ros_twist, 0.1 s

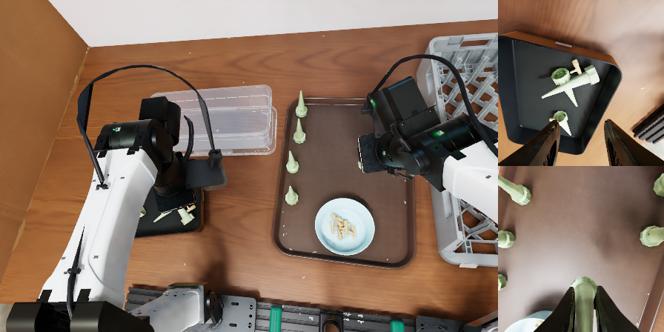R 325 -71 134, 38 22 -90, 24 -96 -13, 14. L 213 304 155, 0 19 -98, -92 -39 -8, 32. Camera 40 24 754, 37 22 -91, 10 -98 -19

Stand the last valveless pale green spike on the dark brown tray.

right_twist: {linear: {x: -0.005, y: -0.105, z: -0.127}, angular: {x: -0.16, y: -0.08, z: -0.27}}
right_gripper: {position: 0.000}
left_twist: {linear: {x: -0.018, y: 0.194, z: -0.084}, angular: {x: -0.80, y: -0.25, z: 0.61}}
left_gripper: {position: 0.033}
